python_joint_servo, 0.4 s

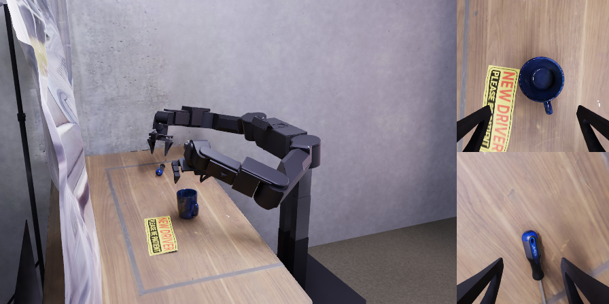R joints -79 68 65 -93 -89 25 88, 549 -366 120, 23 16 -96, 75 -66 7, 65. L joints 86 -35 -65 79 97 -51 -89, 595 116 173, 8 -44 -89, -99 8 -13, 99. Torso joints 120. Base. Camera 1162 1530 840, -43 -83 -34, -89 46 0
right.servo_j([-1.380, 1.193, 1.140, -1.632, -1.553, 0.441, 1.542])
right.gripper.move(0.065)
left.servo_j([1.500, -0.605, -1.139, 1.383, 1.699, -0.889, -1.557])
left.gripper.move(0.099)
torso.move(0.120)
base.move(0.000, 0.000, 0.000)

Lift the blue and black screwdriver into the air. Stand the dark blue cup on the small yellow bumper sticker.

right.servo_j([-1.448, 1.193, 1.286, -1.557, -1.564, 0.556, 1.561])
right.gripper.move(0.066)
left.servo_j([1.583, -0.540, -1.333, 1.264, 1.778, -1.094, -1.553])
